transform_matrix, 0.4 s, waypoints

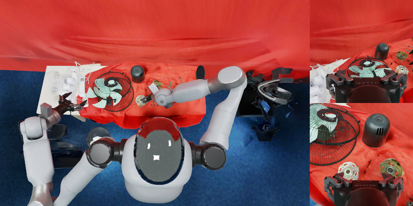R 403 79 92, 37 35 -86, 69 -73 0, 102. L 300 452 296, 75 -33 -57, -39 -92 1, 102. Camera -33 10 1287, 30 1 -95, 5 -100 0
right matrix: 0.629 0.685 0.367 0.403 0.590 -0.728 0.348 0.079 0.506 -0.003 -0.863 0.092; gripper: 0.102
left matrix: 0.532 -0.389 0.752 0.300 -0.213 -0.921 -0.326 0.452 0.820 0.013 -0.573 0.296; gripper: 0.102

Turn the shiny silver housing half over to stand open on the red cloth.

right matrix: 0.694 0.602 0.395 0.331 0.519 -0.799 0.305 0.087 0.498 -0.007 -0.867 0.089
